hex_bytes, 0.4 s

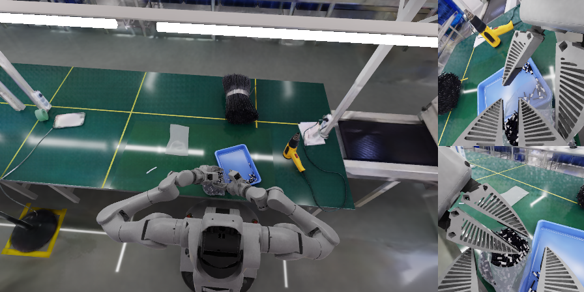R 33 1202 568, -50 62 60, 77 0 64, 119. L 27 1192 593, 60 67 43, 1 53 -85, 25. Camera 1374, 1 84 55, 100 -1 0

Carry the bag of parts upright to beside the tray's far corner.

7A580094580080080000077E8018A7800800800C99
